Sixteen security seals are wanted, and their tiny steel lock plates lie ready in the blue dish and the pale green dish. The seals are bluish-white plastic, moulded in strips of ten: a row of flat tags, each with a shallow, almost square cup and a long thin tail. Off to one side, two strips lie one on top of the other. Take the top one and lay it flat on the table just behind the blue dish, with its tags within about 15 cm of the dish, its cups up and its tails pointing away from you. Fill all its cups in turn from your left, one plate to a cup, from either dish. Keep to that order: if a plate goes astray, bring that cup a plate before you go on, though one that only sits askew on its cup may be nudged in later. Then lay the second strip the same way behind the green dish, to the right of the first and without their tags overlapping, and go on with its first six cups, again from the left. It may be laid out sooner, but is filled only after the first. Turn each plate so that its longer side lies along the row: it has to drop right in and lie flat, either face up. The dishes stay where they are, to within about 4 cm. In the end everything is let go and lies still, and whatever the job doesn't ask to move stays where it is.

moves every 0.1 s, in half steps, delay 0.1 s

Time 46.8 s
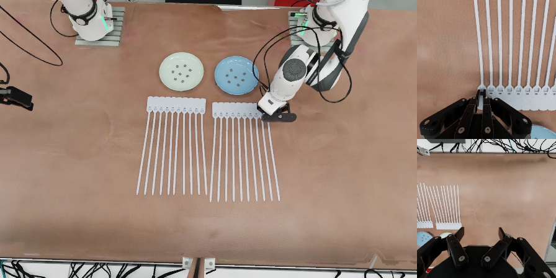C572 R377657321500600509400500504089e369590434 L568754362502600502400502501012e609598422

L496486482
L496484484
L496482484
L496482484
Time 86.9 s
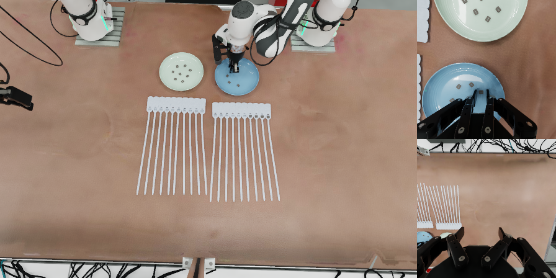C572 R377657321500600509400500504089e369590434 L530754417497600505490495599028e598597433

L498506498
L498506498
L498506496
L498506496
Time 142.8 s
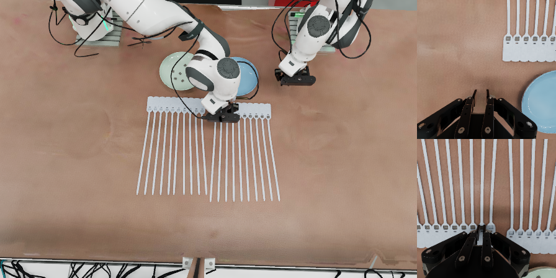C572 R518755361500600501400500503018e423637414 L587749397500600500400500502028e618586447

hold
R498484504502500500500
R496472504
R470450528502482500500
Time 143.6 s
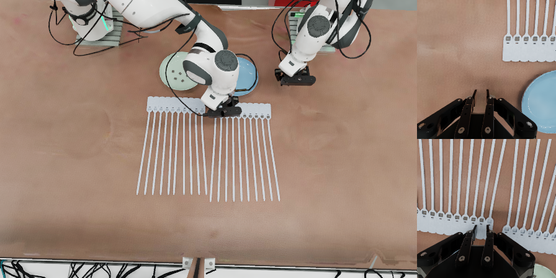C572 R515749366502600502401502485028e420629416 L587749397500600500400500502028e618586447

R345480624500410506500
R347486620498406504500
R353486615496404504500
R355486613496402502500
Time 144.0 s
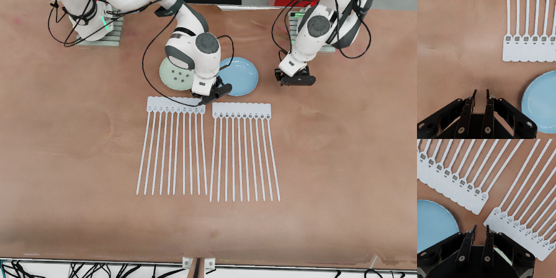C572 R499748382500600505417503444028e409614419 L587749397500600500400500502028e618586447

R357484613494402502500
R355482613494404502500
R351482614494406504500
R361492603492420504500
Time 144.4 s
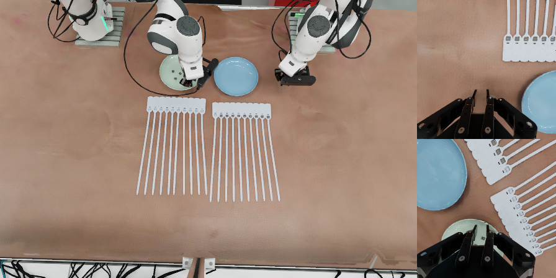C572 R483748398499600505453504412028e401604424 L587749397500600500400500502028e618586447

R371502591492432502500
R397514567492452502500
R418522549492464502500
R442522529492478502500
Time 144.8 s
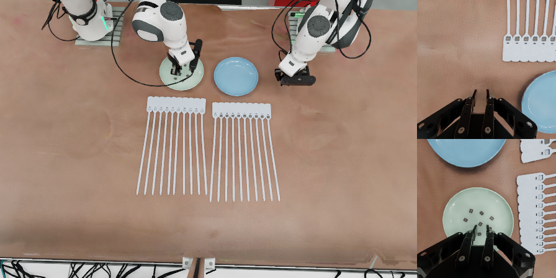C572 R469750411497600504482504402028e395598430 L587749397500600500400500502028e618586447

R458518516494486502500
R468512506494492500500
R476510506494494500500
R482508508496494500500
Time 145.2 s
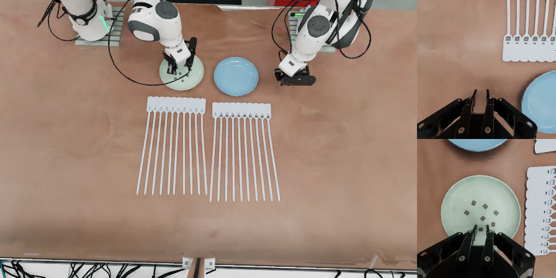C572 R465753413497600503488502401028e395598430 L587749397500600500400500502028e618586447

R484508512
R486508512
R486510512
R486510512
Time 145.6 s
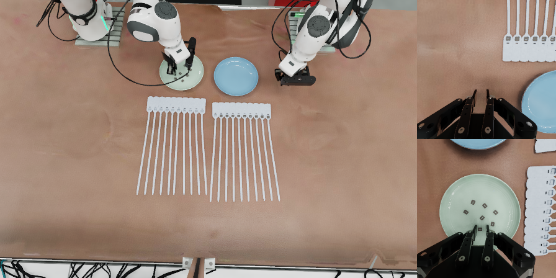C572 R464753413497600502489502401028e395598430 L587749397500600500400500502028e618586447

R486512512
R486512514
R486512514
R486512514
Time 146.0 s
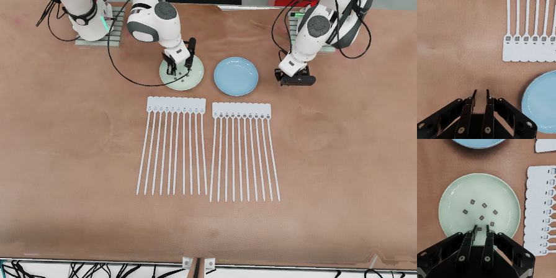C572 R464754413497600502489502401028e395598430 L587749397500600500400500502028e618586447

R488512514
R488512514
R488510514
R490508512
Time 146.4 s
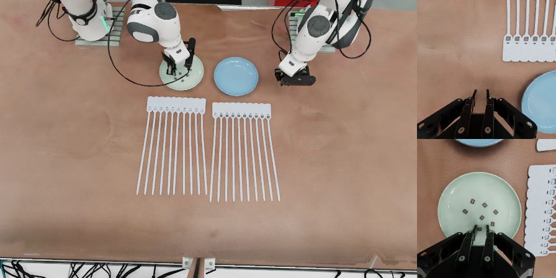C572 R464754413497600502490501401028e395598429 L587749397500600500400500502028e618586447

R492506510
R492504508
R492504508
R494502506
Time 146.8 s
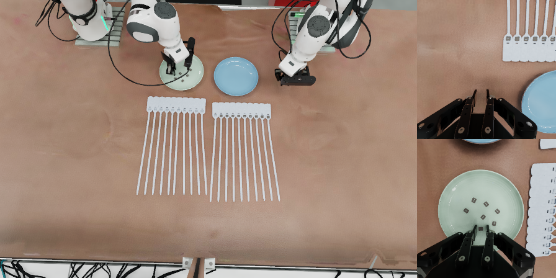C572 R463755414497600501490501400028e395598429 L587749397500600500400500502028e618586447

R496500504
R496500504
R496502504500500500484
R496502504500500500484
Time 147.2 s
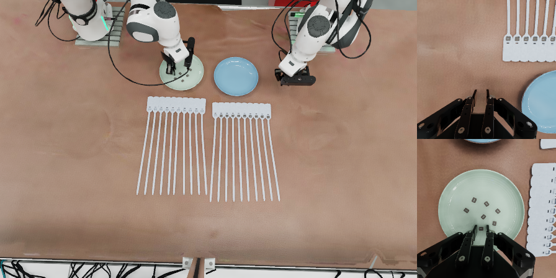C572 R463755414497600501490501400028e395598429 L587749397500600500400500502028e618586447

R494502504500500500484
R492502500
R490502498
R490500498
